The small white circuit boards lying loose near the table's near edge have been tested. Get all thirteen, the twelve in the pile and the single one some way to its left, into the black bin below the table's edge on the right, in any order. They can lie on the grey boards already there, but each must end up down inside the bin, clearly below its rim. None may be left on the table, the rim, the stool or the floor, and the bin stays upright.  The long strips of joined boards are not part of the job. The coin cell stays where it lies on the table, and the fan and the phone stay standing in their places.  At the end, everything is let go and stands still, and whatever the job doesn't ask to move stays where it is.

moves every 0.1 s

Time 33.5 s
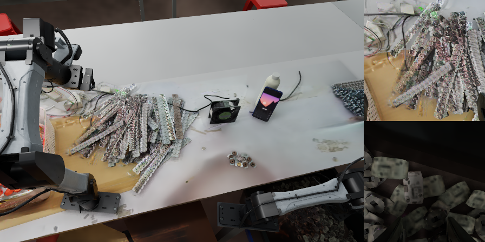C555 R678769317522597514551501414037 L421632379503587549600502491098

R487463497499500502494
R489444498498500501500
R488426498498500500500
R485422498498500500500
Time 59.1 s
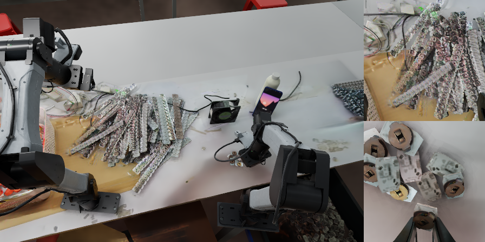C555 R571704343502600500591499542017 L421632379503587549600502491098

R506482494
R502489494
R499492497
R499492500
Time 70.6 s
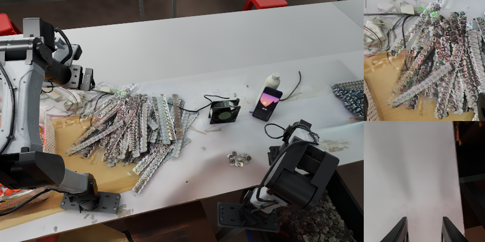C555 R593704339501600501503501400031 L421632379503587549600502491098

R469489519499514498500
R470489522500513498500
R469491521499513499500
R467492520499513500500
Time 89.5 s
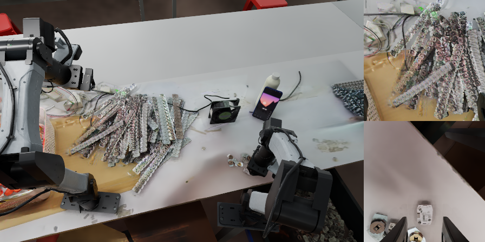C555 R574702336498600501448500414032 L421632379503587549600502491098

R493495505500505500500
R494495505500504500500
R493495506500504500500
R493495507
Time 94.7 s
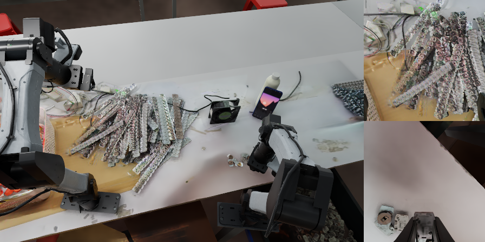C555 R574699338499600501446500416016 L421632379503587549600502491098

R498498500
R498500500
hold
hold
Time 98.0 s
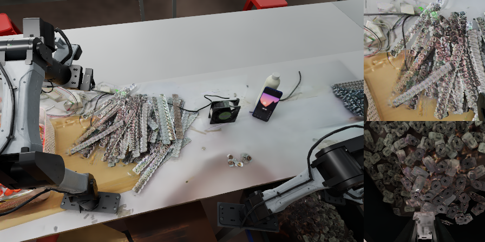C555 R649725317512599498479500402016 L421632379503587549600502491098

R543532504499492493500
R540534505499492493500
R537536504499493493500
R536538505499493493500
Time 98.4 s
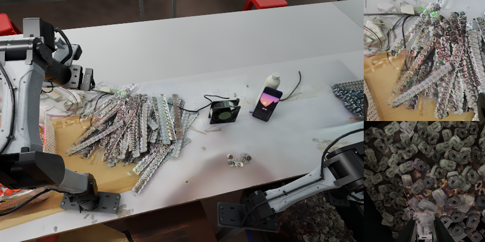C555 R658734318515599498485500401016 L421632379503587549600502491098

R535539505499494493500
R534540505499494493500
R532541505499495493500
R530542505499495493500
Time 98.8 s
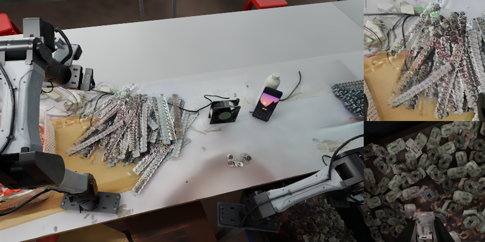C555 R668747320518598499491501400016 L421632379503587549600502491098

R526542504499496493500
R522539503499497493500
R518534502499499494500
R516528501499499494500
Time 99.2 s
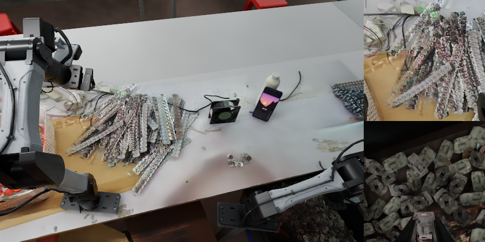C555 R673757321521598499493501400016 L421632379503587549600502491098

R515524501499499495500
R511517500499499495500
R509516500499500496500
R506516499499500497500
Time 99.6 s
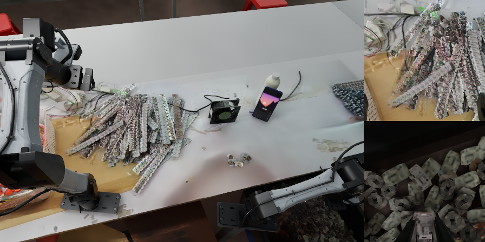C555 R676761322523597500494501400016 L421632379503587549600502491098

R506518499499500497500
R504519498499500497500
R503518498498500497500
R504515498498500497500
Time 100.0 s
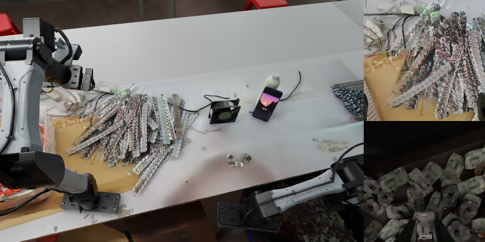C555 R677765322524597500494501400016 L421632379503587549600502491098

R505514498499500497517
R505513498499500497517
R503512498499500497511
R501511498
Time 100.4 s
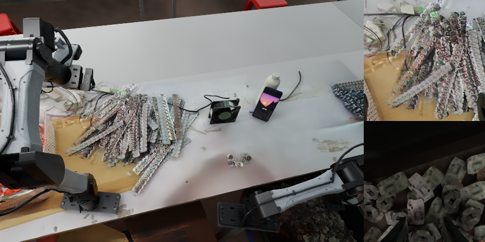C555 R678766322525597500494501400032 L421632379503587549600502491098

R501510498
R501510497
R500510497
R499509497
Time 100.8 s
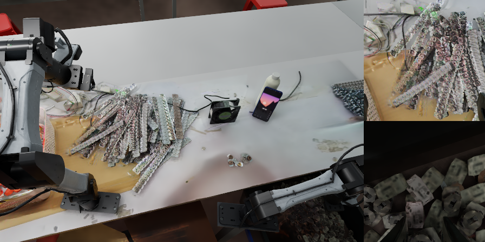C555 R678767322526597499494501400032 L421632379503587549600502491098

R500505499
R501502499
hold
hold
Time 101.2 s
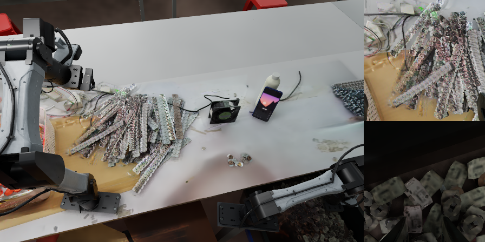C555 R678768322527596499494500400032 L421632379503587549600502491098

R498501500
R497501500
R497501500
R497501499
R497501499
R498501499
R498501499
R498501500
R498501500
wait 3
R496491499500500501514
R493481498500500502514
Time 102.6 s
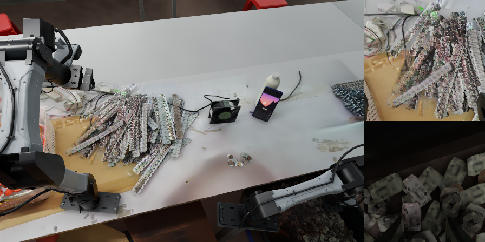C555 R678768321527596498494500400038 L421632379503587549600502491098

R488463497500500502507
R492442498501499501500
R496422500502496498500
R497416500503493497500
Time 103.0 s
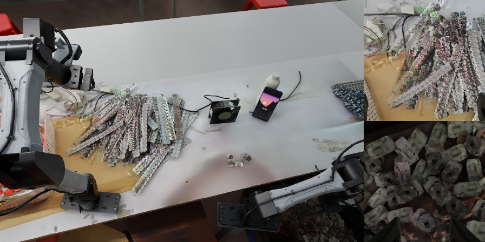C555 R668760319519598496495497400045 L421632379503587549600502491098

R485421498503491499500
R474429496503489502500
R465436496502487504500
R461438497502486504500
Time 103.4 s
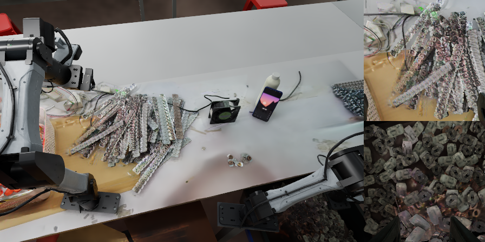C555 R659737317519598499505498400045 L421632379503587549600502491098

R460443500502485504500
R459448501502485503500
R460456503502486503500
R460461504502487503500
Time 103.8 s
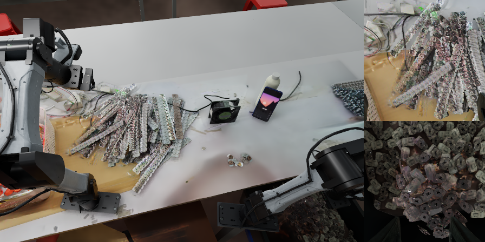C555 R647723315515599500517498402045 L421632379503587549600502491098

R461465508502487503500
R460467510502487503500
R458470511502487503500
R457472511501488503500
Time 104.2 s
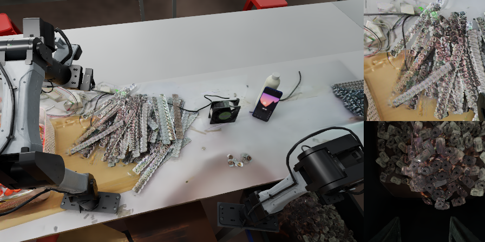C555 R636715317513599502528498404045 L421632379503587549600502491098

R456474511501488503500
R456475512501488503500
R455477513501489503500
R455479513501489503500
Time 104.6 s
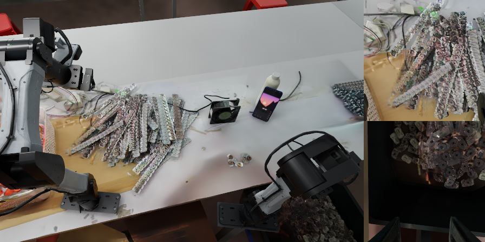C555 R623709321510599502540498408045 L421632379503587549600502491098

R454482514501490504500
R454483515501491504500
R454484516501493504500
R455486517500494504500
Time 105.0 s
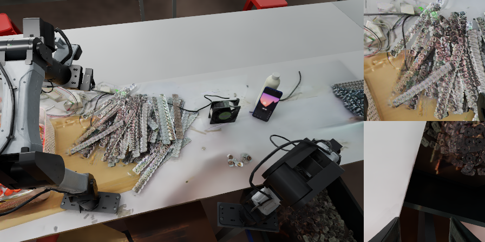C555 R608705327507600502555498416045 L421632379503587549600502491098

R455488518500495504500
R456489518500496503500
R457491518500496503500
R458491518500497503500
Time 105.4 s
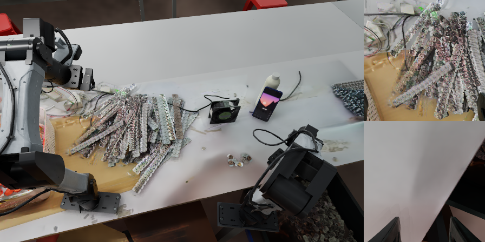C555 R595703335504600502564499423045 L421632379503587549600502491098

R459492519500498503500
R460492520500499503500
R462491522500500503500
R467491522500501503500
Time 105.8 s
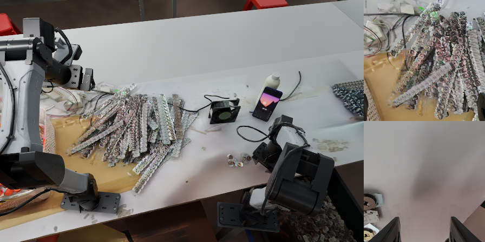C555 R582703341501600499571498429045 L421632379503587549600502491098

R475491519501502502500
R479491516502503502500
R481491513502503502500
R483491513502502502500
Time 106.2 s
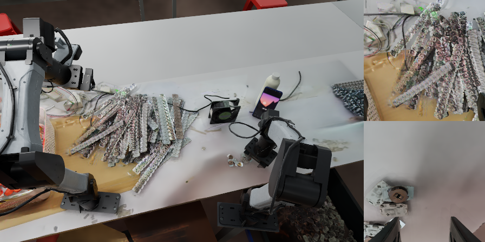C555 R576703345501600498572498431045 L421632379503587549600502491098

R485492512502502502500
R487492510501502502500
R489492508502502502500
R490491508502502502500
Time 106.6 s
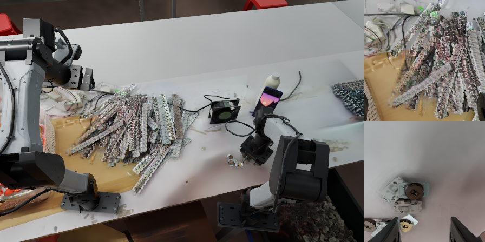C555 R573703347500600497572498431045 L421632379503587549600502491098

R490491508502502502500
R489491509502501502500
R490492508502501502500
R492492507502502502500
